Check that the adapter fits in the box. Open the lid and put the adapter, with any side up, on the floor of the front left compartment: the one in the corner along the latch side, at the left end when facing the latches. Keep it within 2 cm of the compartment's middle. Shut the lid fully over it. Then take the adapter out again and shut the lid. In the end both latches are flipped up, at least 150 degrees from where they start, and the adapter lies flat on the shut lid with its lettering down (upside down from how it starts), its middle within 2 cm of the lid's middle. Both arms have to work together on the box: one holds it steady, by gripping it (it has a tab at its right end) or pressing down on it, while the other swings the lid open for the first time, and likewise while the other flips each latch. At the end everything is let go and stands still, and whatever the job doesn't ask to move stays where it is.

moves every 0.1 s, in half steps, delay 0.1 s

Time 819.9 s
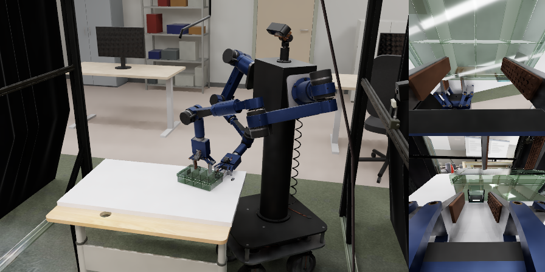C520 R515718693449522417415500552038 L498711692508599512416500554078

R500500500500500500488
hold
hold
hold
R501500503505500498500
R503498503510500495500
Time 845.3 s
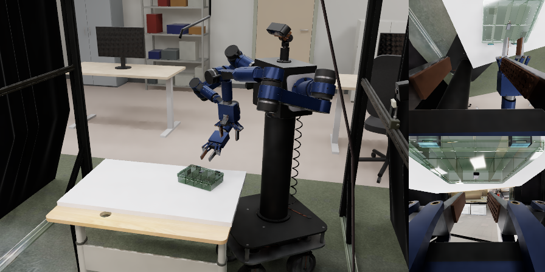C520 R501692696452541422585500448038 L529664683508599512416500555076

R505488508
hold
hold
hold
hold
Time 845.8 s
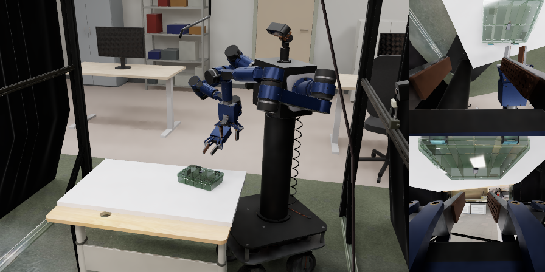C520 R502688699452541422585500448038 L529664683508599512416500555076

hold
hold
hold
hold
hold
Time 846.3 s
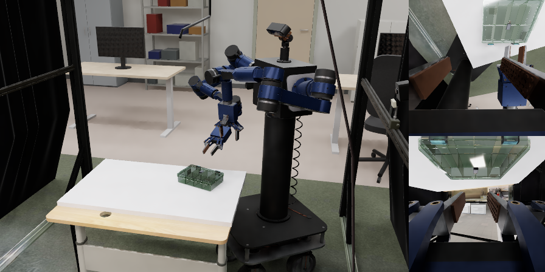C520 R502688699452541422585500448038 L529664683508599512416500555076

hold
hold
hold
hold
hold
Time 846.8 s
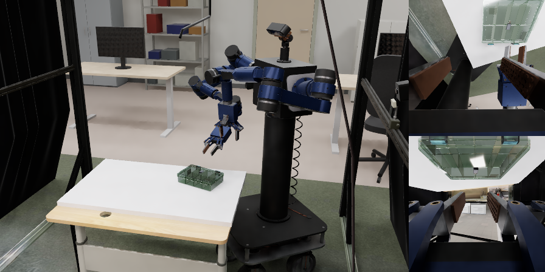C520 R502688699452541422585500448038 L529664683508599512416500555076

done
